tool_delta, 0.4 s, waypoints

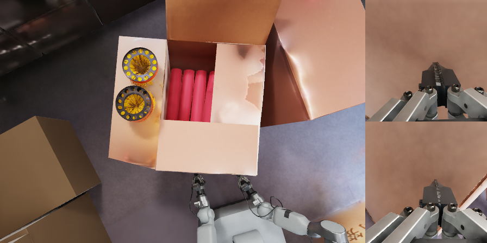R 356 1384 -220, -50 34 80, 73 -33 60, 0. L 87 1379 -206, -18 37 91, 85 -41 34, 0. Camera 1794, 0 100 8, 100 0 0

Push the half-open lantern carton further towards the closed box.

R505513508501500500500 L511516511501500501500
